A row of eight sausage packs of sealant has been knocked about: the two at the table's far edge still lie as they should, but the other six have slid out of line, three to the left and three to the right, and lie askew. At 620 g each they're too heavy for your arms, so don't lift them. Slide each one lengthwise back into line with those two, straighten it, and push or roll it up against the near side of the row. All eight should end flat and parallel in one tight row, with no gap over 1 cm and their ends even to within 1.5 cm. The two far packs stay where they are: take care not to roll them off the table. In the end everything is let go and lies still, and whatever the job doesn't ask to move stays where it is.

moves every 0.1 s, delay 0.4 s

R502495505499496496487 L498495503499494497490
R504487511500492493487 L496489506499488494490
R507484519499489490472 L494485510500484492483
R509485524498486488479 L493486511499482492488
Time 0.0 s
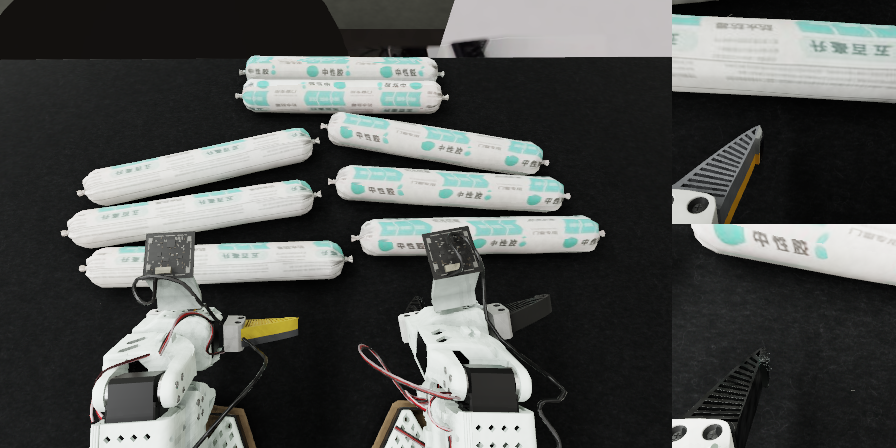C565 R533609276499585552598491517111 L474605275498583556600502500111

R509488525497485487469 L492487512499482492482
R510489526498486488479 L491488513500482492488
R510491526498486489477 L490490514500482492482
R510492526498486489487 L490490514500482493487
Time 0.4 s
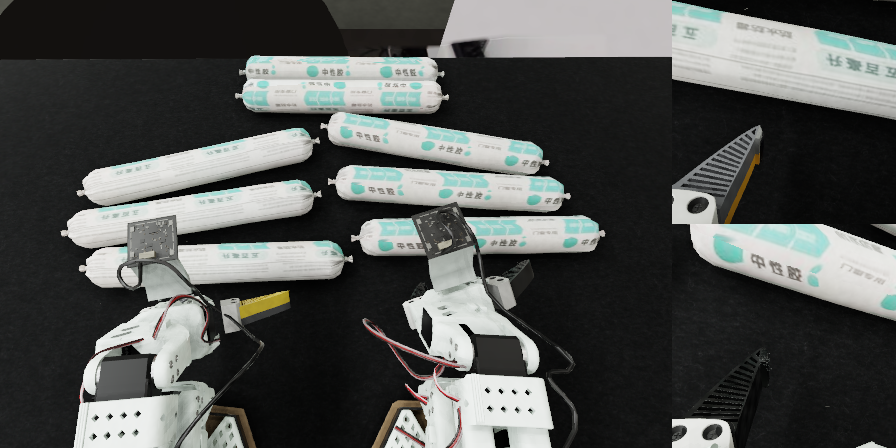C565 R535605281501587549594482530087 L472603277497587549599495515096

R509493525498486490492 L490491514500482492481
R509494524498487491500 L490491515500482493487
R509495523499487491500 L490492516500482493484
R509495523499487491500 L489492516500481493489
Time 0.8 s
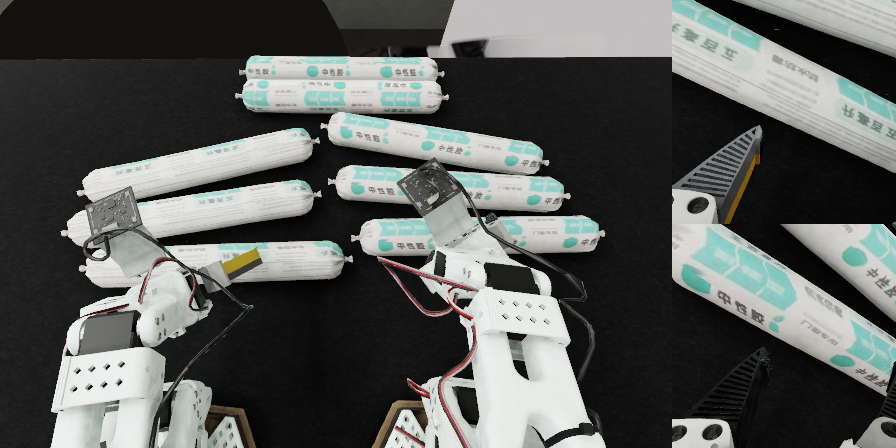C565 R539602291505589545581470550055 L469600281495589545591486539075

R508496521499488492500 L489493516500481493493
R508497519498489493500 L489494516500482493500
R507497518498489493500 L489494516500482493500
R507498517498489494500 L488495516500481493500
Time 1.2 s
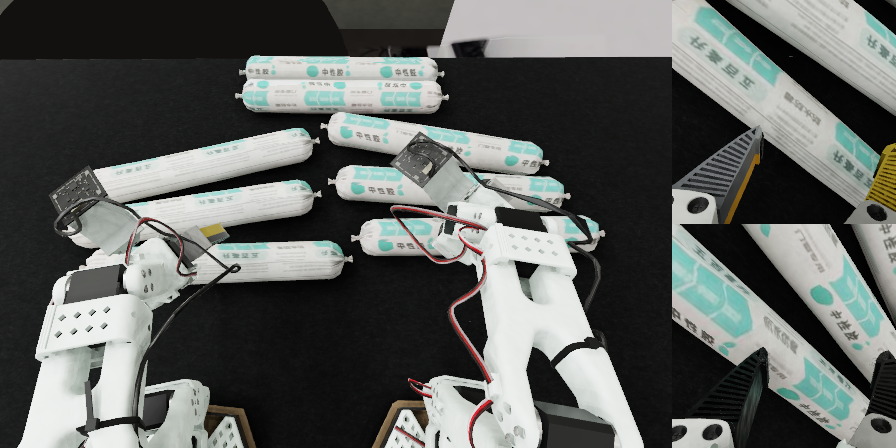C565 R542600301508590543562462568050 L464598287493592539574479563052

R506498515498490494500 L488495516500482494500
R506498514498491495500 L488496515499482494500
R506498513499492495500 L489496516499481494500
R506500512499492495500 L489496516499481494500
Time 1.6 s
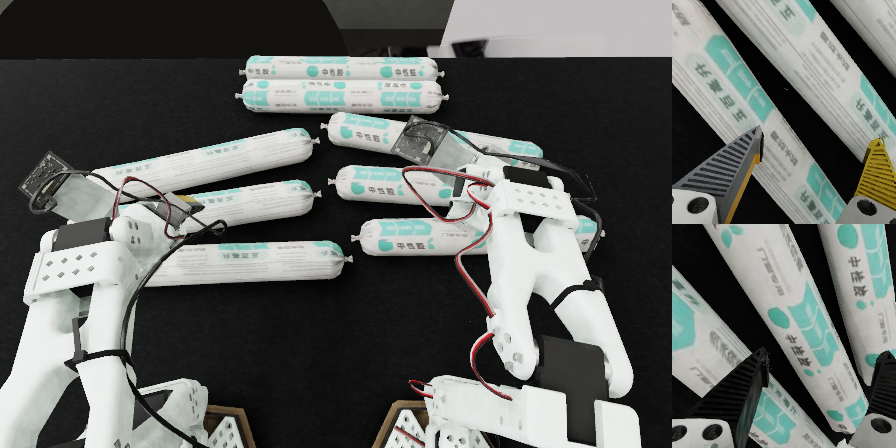C565 R544600308509589544549458576050 L460596293492593537557474578051

R505500510498493496500 L488497516499481494500
R505499509498493496500 L487497516499481495500
R504499509499494496500 L488497517499481495500
R504499508500495497500 L488498516499482495500
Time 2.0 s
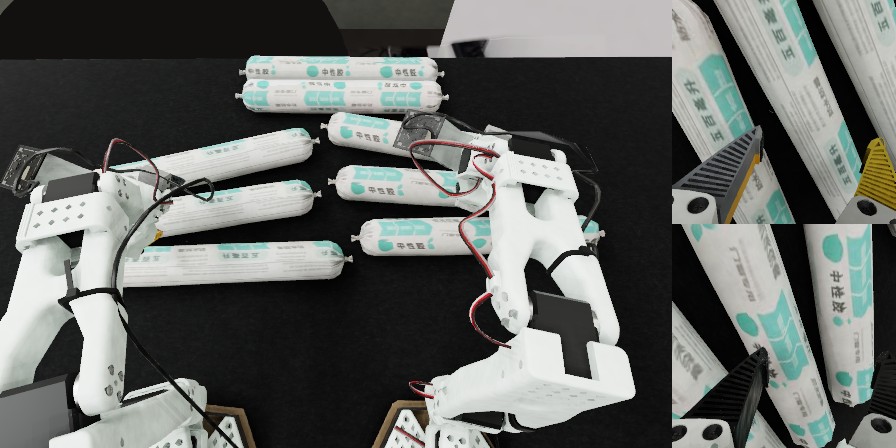C565 R546600314510590543536457583050 L456596299492595531533473591051

R503498504500497498500 L491498510500489498500
R502498502500498499500 L492498508501490498500
R502498503499498499500 L492499509500488497500
R502498503499498499500 L492499509500489498500
